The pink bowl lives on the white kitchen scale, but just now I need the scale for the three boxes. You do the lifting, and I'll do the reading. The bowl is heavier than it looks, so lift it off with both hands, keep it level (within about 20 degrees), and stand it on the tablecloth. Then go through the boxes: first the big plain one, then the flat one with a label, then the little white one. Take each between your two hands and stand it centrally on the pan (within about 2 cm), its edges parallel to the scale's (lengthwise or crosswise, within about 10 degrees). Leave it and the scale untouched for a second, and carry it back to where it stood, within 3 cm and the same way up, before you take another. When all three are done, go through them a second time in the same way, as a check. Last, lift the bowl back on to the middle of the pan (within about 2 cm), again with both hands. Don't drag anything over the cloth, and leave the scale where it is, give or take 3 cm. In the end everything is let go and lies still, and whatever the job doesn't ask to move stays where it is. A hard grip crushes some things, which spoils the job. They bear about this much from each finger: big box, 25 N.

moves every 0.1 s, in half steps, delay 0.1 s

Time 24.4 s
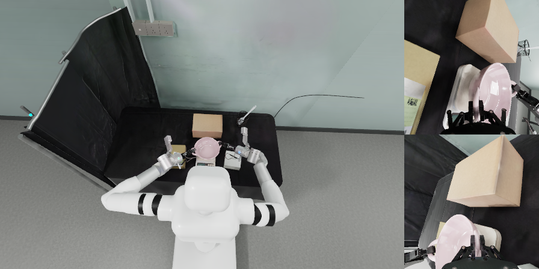C560 R540811417431546556564574519008e608781303 L493812400555563555564426521011e396764312

R501480504 L499480506
R503492503 L498492504
R503492503 L499492506
R503492503 L499492506
R503492503 L499492506
R501494502 L500494503
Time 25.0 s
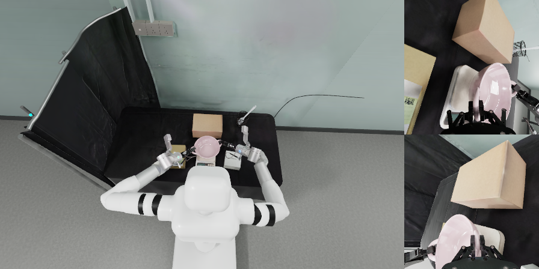C560 R540808417430545556564574520008e608781304 L493809400555562556564426520011e396763313

R501496502 L500496503
hold
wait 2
R527492504 L525494508500502500490
R553486508500504500493 L550488516
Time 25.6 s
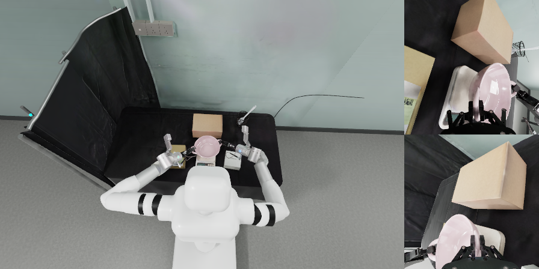C560 R541807417430544556563575520008e609780303 L494808401555562556564426520010e398765314

R571486513500506500493 L569484518500506500490
R573488512500506500493 L572486518500506500490
R576488512499506498493 L574488517500508500490
R576490512499506498493 L575490518499508498490
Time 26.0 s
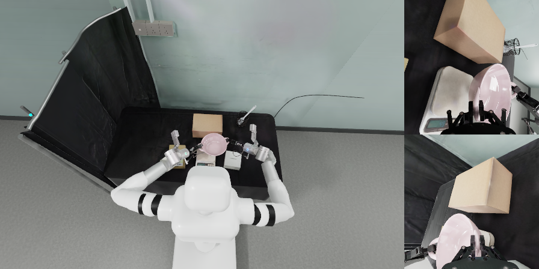C560 R555804419432544558564575518008e614777303 L507804405556562554565426518010e407771322

R577494514499506498493 L575492518500506500490
R578496513499508498493e531470497 L575494518500506500490
R548498507e524476498 L547498510
R547502510 L546500511500504500490
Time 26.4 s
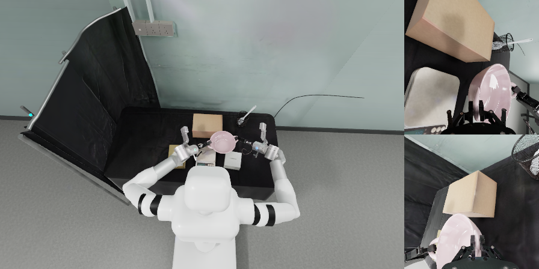C560 R568802421435545561565575515008e619772302 L520803409558562553565425515010e418775330

R560504515502504499493 L558504517500506500490
R575502518502506499493 L573502522500508500490
R547504513 L547502513
R547506516499504498493 L546504514
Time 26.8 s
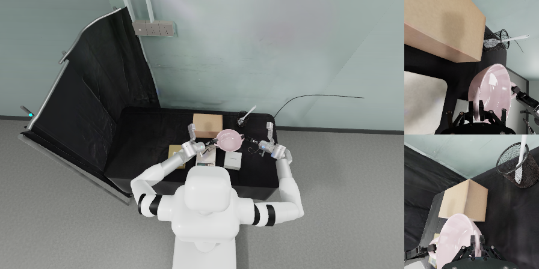C560 R578802424436544563565575514008e621769303 L529803413560562551565425513010e425777336

R559510518499506498493 L558510519498504501490
R572510521499506498493 L571508526498506501490
R546506514e512480514 L544506515
R544512512499504498493 L543512514500506500490
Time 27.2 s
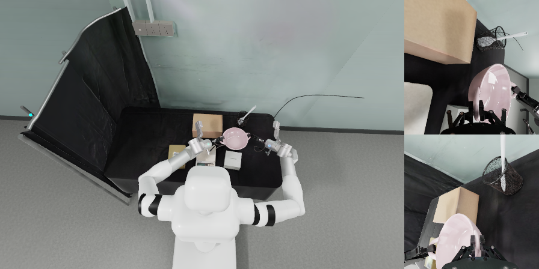C560 R589803427438544564565575512008e623766307 L541804418561562549566426512010e436777341

R558522514499506498493 L557522518500506500490
R572526515499506498493 L571524519500506500490e565498519
R571528513500506500493 L568528516500506500490
R569534510500508500493 L567534514498506501490
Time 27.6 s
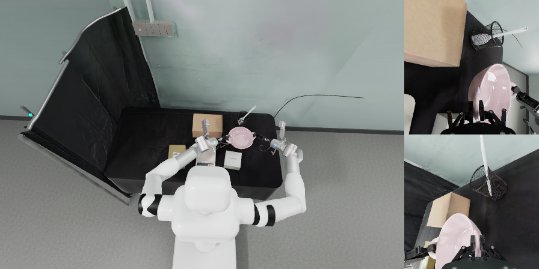C560 R602808430440544566566575510008e623764310 L553808422563561547566425509010e446776345

R566538507499508498493 L564538511498506501490
R541524505 L539524506
R529526504 L528526503
R528534505 L528534503
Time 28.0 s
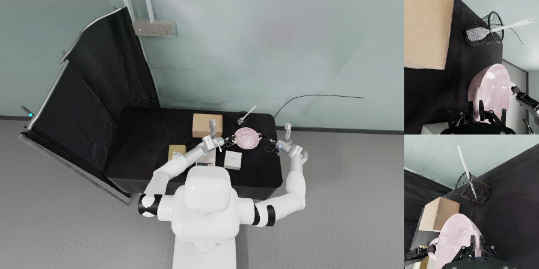C560 R610812431442544568566574508008e623762314 L561813424564562546566425508010e454775347

R528538503 L527538501498502501490e523488512
R522530505 L523530502e517486514
R519522505 L517522502
R515518503 L514518498
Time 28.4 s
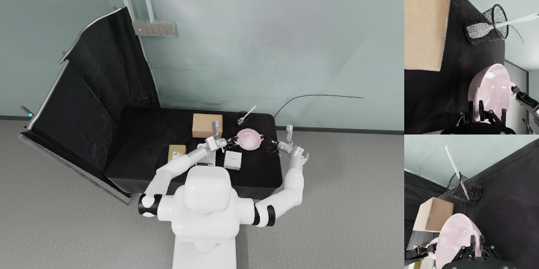C560 R615818431442544568566574508008e620762320 L566819425564562545566425508010e458773349

R513516503 L512516498
R508516501 L507516499
R503516500 L503518497
R502518499 L500518497e496492508
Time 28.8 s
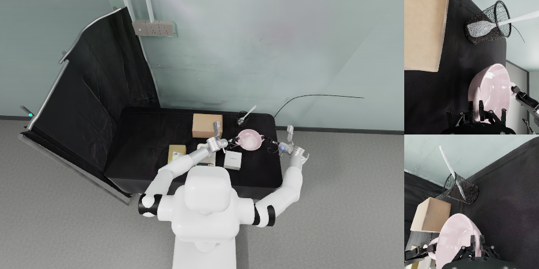C560 R617821432442544568566574508008e618761324 L567821425564562545566425508010e461772349

R502514499 L500514497e493490511
R500510500 L499510498
R500508500 L500510497
R502508499497502500540 L500510497501502502537
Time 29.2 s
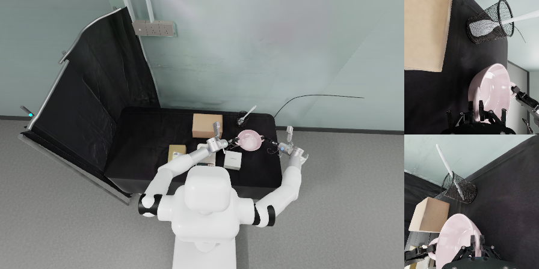C560 R617823432442544568566574508008e617761325 L567823425564562545566425508010e460771350

R502506499497502500540 L500506497501502502537
R499506496498500501531 L502504496500502500530
R498514494497500500511 L502506493498502501510
R498514494 L501506492
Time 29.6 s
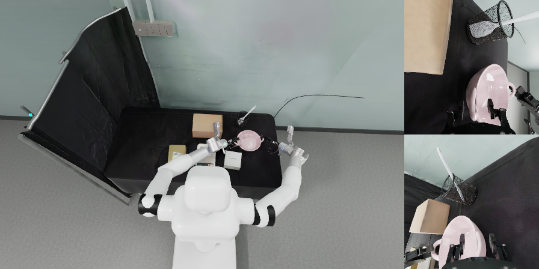C560 R617822432443544569566575507046e617761325 L567823426564561546566425507046e460771350

R496508495 L502506493
R497504497 L502504496
L502502496
hold
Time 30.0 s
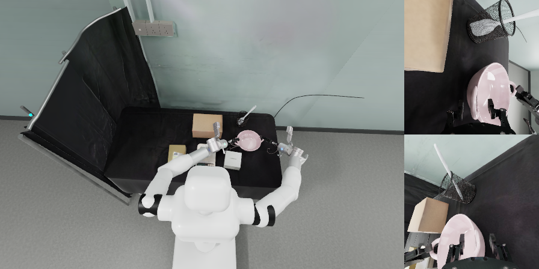C560 R617823432443545569566574507046e618761324 L567824425564562545567426507046e460771350

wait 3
R515480493 L488478495
R528458487 L473456489
R527446495508492491500 L455448493509508505500
R512448508513486481500 L446454495517516511500
R493456519518482477495 L442462499525520518495
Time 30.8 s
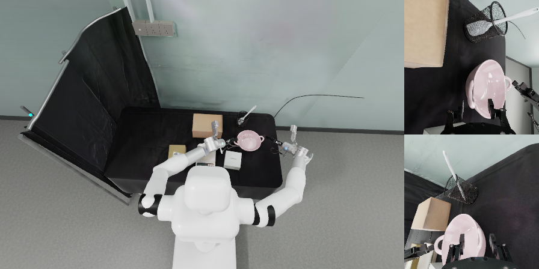C560 R621816431442545568569572511046e621759322 L562816423564563544569428502046e452771351

R481464521521480475495 L443468501527522519495
R467476520519478473493 L443472501527524519493
R460480521521478475500 L441472505527524519500
R454486520519478476494 L442474509527524519494
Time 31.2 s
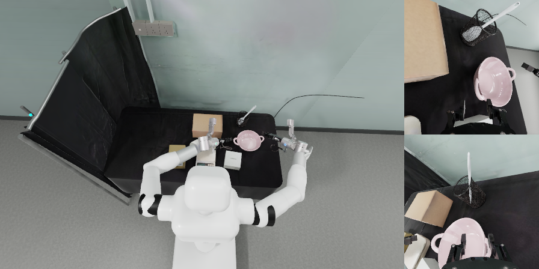C560 R616809435441547566578553533039e622756323 L549810422563563545577441474038e439766353

R449490517518478475500 L445476515528522521500
R444492518521478475495 L444478521526522522494
R444496518521478475500 L445478522525524521500
R446502516518480475494 L442480530527524519495
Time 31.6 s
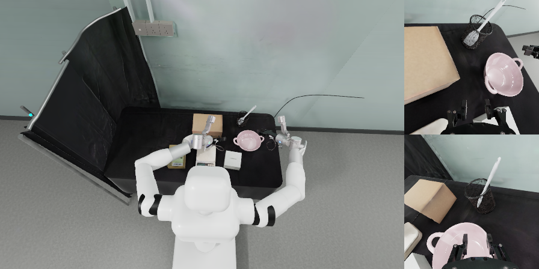C560 R607808438440548564580535548034e622756323 L540807424562564546578458454033e430760355

R442498518519478476500 L440486532527522519500
R442496518519478476494 L442490533525522521494
R442496518518478475500 L444492533525524521500
R440496519521478475495 L443494537527522519494
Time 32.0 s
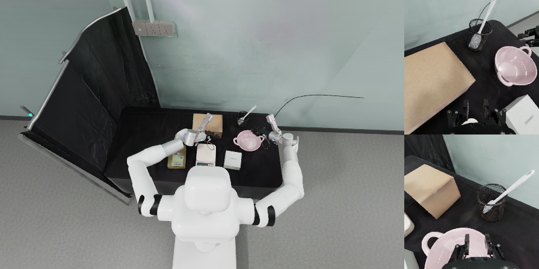C560 R595809442440552561575511565026e620756325 L528804430561564546571482432026e422751357

R441496520521478475500 L440496540525522521500
R442498518519478476494 L440496540525522521495
R441494520519478476500 L441494544528522521500e479472500
R441496520519478476494 L441498542526522522494
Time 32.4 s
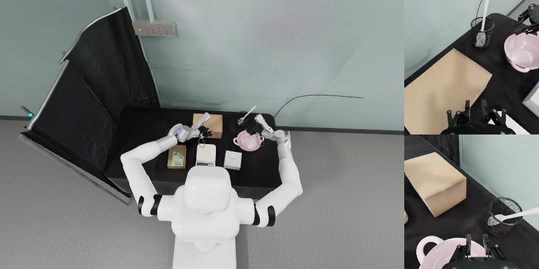C560 R586809445441554560566491574021e619756328 L519803437560564548560503420021e417745357

R440496519519478476500 L444500539525520521500
R440496519521478475495 L444498542527520519494
R441496520521478475500 L442498540524522519500
R441496520519478476495 L442498540525522521495
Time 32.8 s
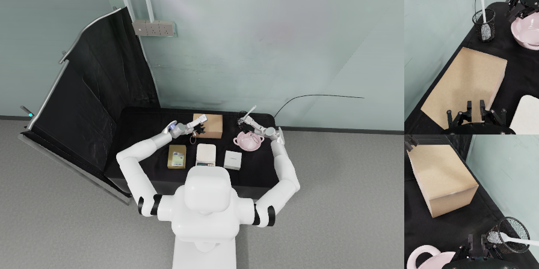C560 R575809449442557559551469580015e616756332 L509804444559563550544526414014e415740357

R441494520519478476500 L442498543525522521500
R441494520518478475500 L445502541525522521500
R440496519518478475500 L444504542525522521500
R461494512513486487500 L465504524515512511500
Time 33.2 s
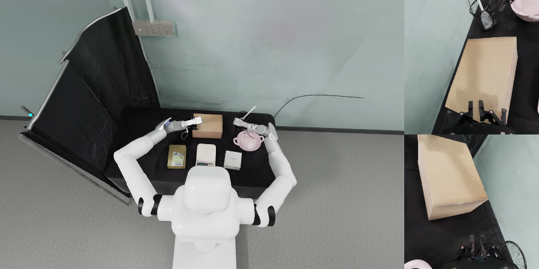C560 R565809453444560558531451581011e612755337 L498804451559563551524547415011e414736358

R466496510511488488500 L471504522513510510500
R469500513513488484500 L472506523516514513500
R461498512513486484500 L466510525514512514500
R477498506506492492500 L483504514509508508500
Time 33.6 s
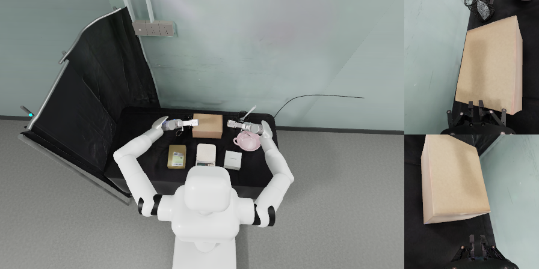C560 R557809455446561558517440578011e609754340 L492806456558562552510559420011e414735358

R482498507505494493489 L489506512508506506489
R482500507506492492489 L489508512508508506489
R477498506506492492500 L487510513508506506500
R482498507505494493500 L488510510507506505500
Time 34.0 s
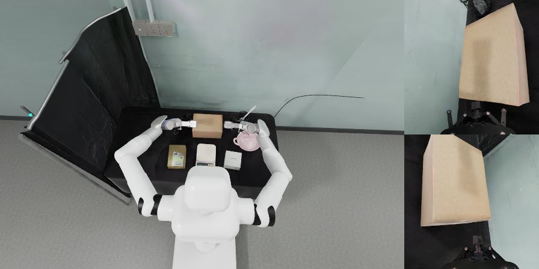C560 R553809456446561558510437577000e607753342 L489807459558562553503563423000e415735359

R484498506505494493500 L489510509507506505500
R484498506505494493500 L488510510505506506500
R484500506505494493500 L489510509505506506500
R488498505505496496500 L492508506504504505500
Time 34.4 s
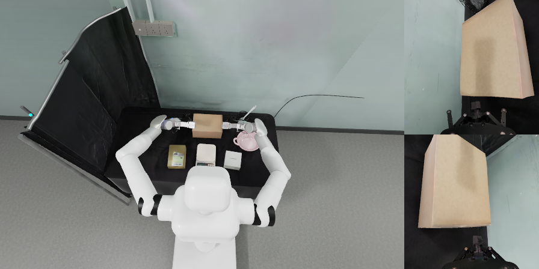C560 R551809457447562558505434575000e606753343 L488808460559561553498566425000e417736360

R494498502 L497506503
L500502500
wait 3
R498528501 L497530500
R501558504 L497558500
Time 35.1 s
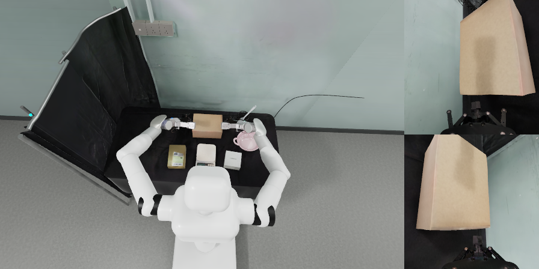C560 R550809458447561558504433574000e604753344 L487810461559561553496567426000e418737360

R499572498 L503570497
R492566496 L510562497
R483538498 L516536497
R480518498 L519516497
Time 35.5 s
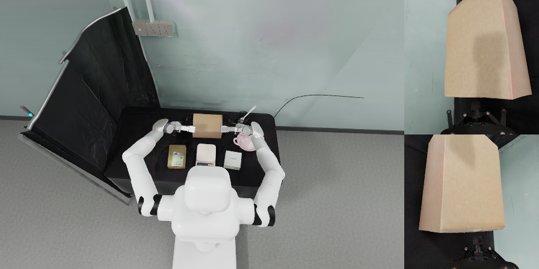C560 R549821458447561558504433574000e599756345 L489822460559562553496567426000e423742361

R482504500 L520500502
R483502498 L518500500
R489498499 L511494501
R490492498 L507488499
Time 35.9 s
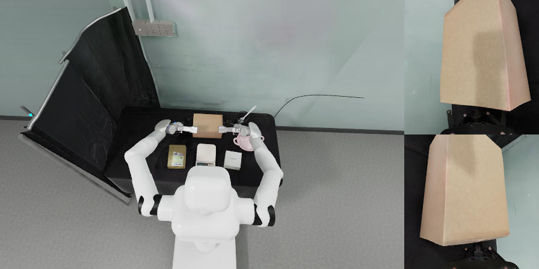C560 R546821459447562558504433574000e598756345 L491822461558562553496567426000e424742362

R493476498 L507472499
R494460499 L507456499
R496440501 L508436501
R496430501 L507426502
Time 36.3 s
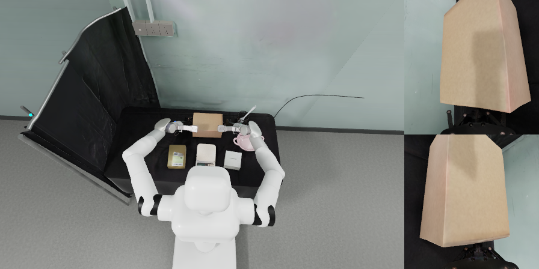C560 R546817458447562558503433575000e600755345 L491818460557563553496567426000e422740362

R496452501 L507448502
R496480501 L507476502
R496500498 L507494499
R496500498 L507494499
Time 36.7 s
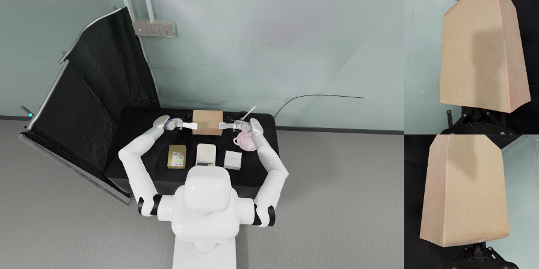C560 R546809458447562558504433574000e603753345 L491810461558562553496567426000e419736361

R496500498 L507494499
R496500498 L507494499
L507494499
L507494499
L506496498
L504498499e497508497
L504498499
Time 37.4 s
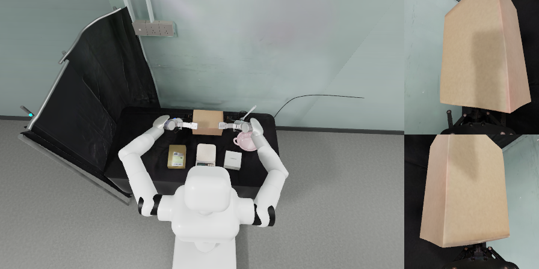C560 R546809458447562558504433574000e603753345 L491810461558562553496567426000e419736361

L503502497
R494498499 L503504497
R494498499 L503504497
R496498498 L503504497
R494498499 L503504497
R494498499 L503504497
R494498499 L503504497
R496498498
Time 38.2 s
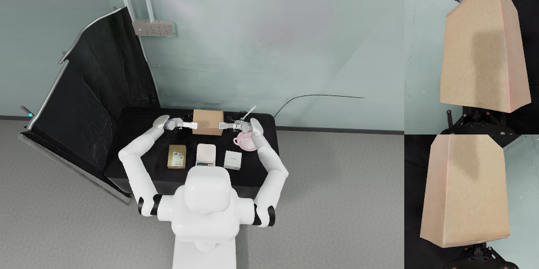C560 R546809458447562558504433574000e604753344 L491809461558562553497567426000e418737361

R497498500
R497498500
R494494471 L500496472
R491490445 L498490444
R489488428 L496486430
R491488424 L497484427
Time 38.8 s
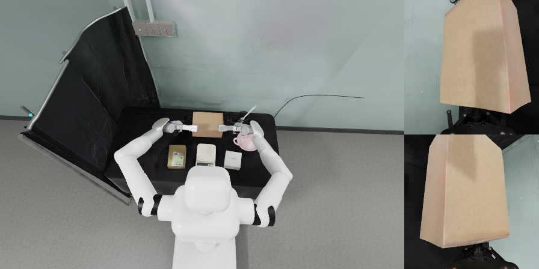C560 R546808452448562558504433574000e609754340 L491809454558562553497567426000e413736358

R491490424 L497486427
R493496451 L498490454
R493498451 L498494454
R491496437 L500492440
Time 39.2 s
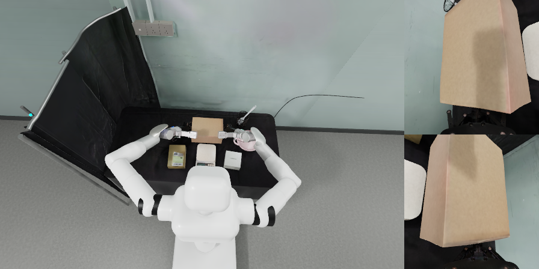C560 R545806440447562558504433574000e617754331 L490807442558562553497567426000e405734351

R491498424500500500500 L498496426500504500500
R493500451 L500496453
R492500450 L499496452e476506471
R493498435 L498494439e469506460
